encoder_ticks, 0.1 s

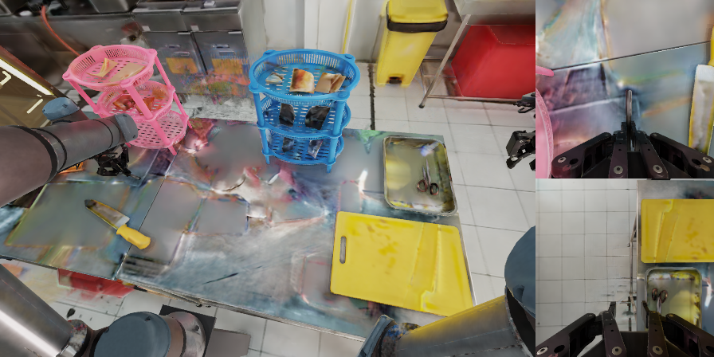R joints 59 -80 96 -105 -90 -30, 537 -475 210, 0 0 -100, 2 100 0, 44. L joints 118 -64 101 -127 -90 -50, 464 704 42, 0 0 -100, -98 20 0, 9. Camera 75 -4 752, 51 20 -83, 21 -97 -11
2717,1135,3140,854,1022,1711,44,3393,1318,3198,608,1023,1481,9

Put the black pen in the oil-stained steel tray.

2717,1135,3140,854,1022,1711,44,3355,1256,3235,634,1023,1477,0
